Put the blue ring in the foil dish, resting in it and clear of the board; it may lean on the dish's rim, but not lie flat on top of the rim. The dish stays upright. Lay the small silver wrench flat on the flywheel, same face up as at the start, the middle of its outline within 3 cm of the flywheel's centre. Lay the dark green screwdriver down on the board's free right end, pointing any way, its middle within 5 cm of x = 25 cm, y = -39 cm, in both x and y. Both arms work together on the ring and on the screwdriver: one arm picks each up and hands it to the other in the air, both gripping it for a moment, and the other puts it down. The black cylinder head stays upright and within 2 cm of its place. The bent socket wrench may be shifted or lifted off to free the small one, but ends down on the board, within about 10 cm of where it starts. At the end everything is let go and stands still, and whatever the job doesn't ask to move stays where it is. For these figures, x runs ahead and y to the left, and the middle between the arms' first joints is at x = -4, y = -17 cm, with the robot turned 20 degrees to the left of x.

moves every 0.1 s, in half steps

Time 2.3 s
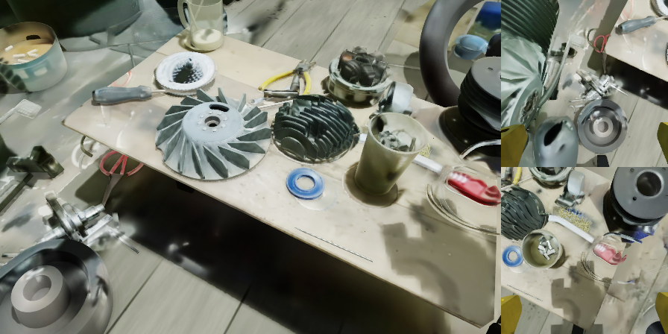C549 R581544335501589545600500498094 L404542342501588548600501496094

L511518517498514502500
L522536536496526504500
L542568565494548506489
L554590588492564505489
L565602603492578505486
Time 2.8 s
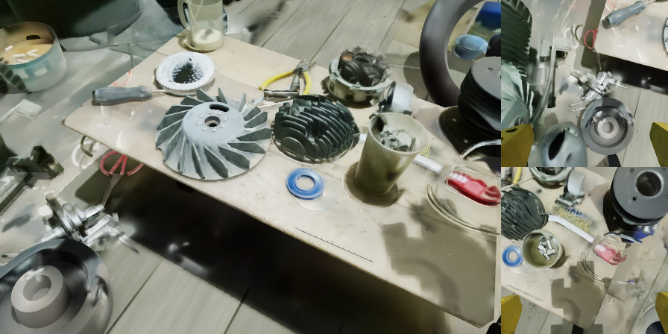C549 R581544335501589545600500498094 L410553351508591541597503475082

L569602611496586506492
L573600611498590504488
L575600609498592504492
L575592609500592504488
L577586611502594502492
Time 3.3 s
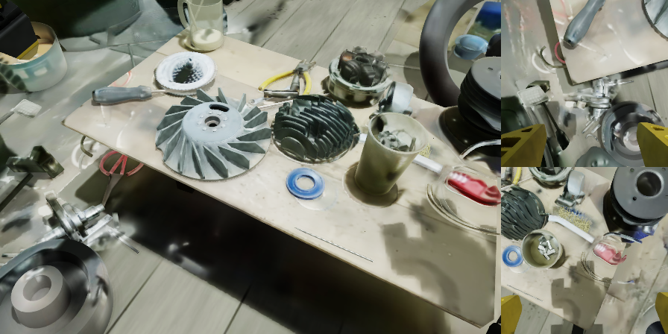C549 R581544335501589545600500498094 L422577372522595523570501428063

L573582605502592502489
L572584595498588500493
L561574568492576499492
L551564544488566499495
L534536508488544499500
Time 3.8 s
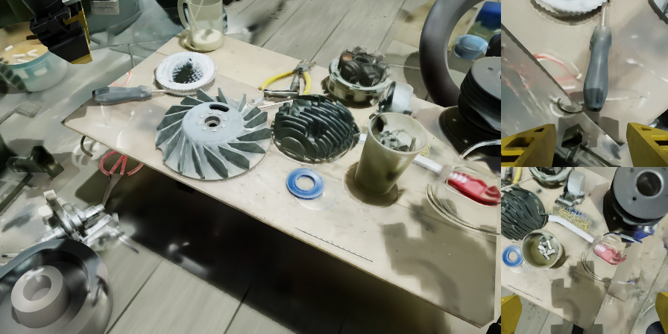C549 R581544335501589545600500498094 L433594395527595513530505405050

L519516483488528497500
L510502467488514495500
L510498475490508495500
L509498479490506493500
L509496479490504493500
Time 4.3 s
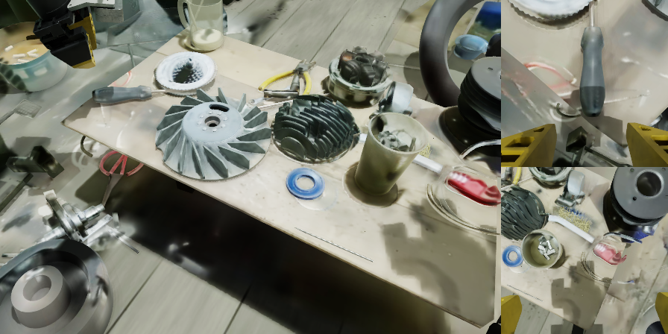C549 R581544335501589545600500498094 L434595393527596508522502402050

L509496485492502493500
L507496492
L504498498
hold
hold
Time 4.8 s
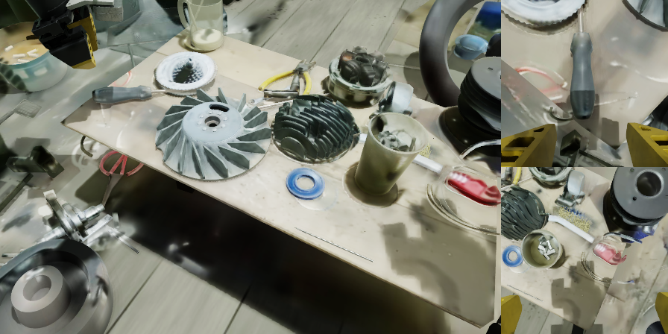C549 R581544335501589545600500498094 L435594391530595506521499402050

hold
L500504502
L500504502
L500504502
L498504502
L498504502
L500504500
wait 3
L492522503
L486544505
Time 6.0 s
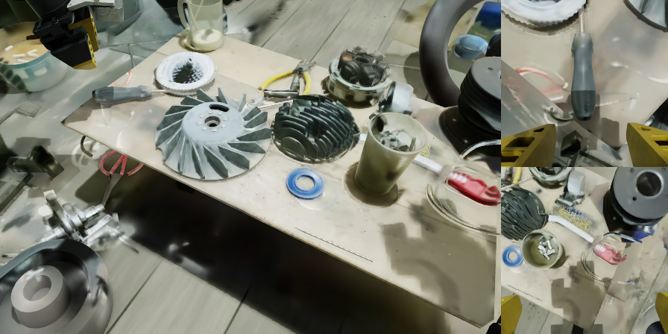C549 R581544335501589545600500498094 L436596392530595506521499402050

L482566505
L481572509
L485566515
L491564517506500500500
L501562512
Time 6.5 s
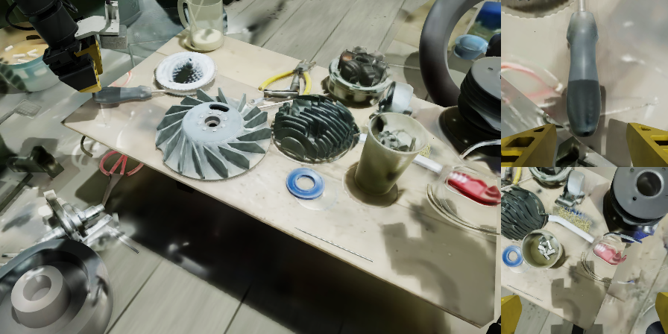C549 R581544335501589545600500498094 L434608392530595505521498402050

L507560511
L511556509
L513556509
L510540505
L508526503
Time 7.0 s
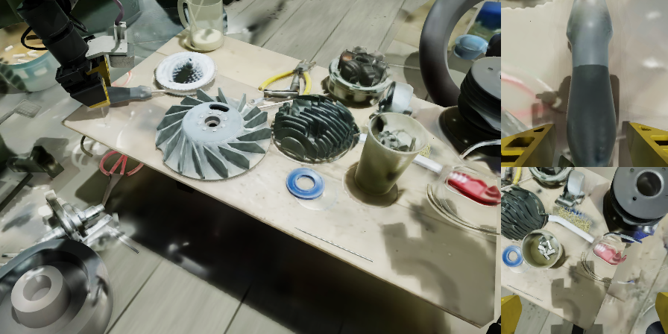C549 R581544335501589545600500498094 L435617393530595506521500402050

L504514500
L500508498
L500508494
L500510494
L500508494
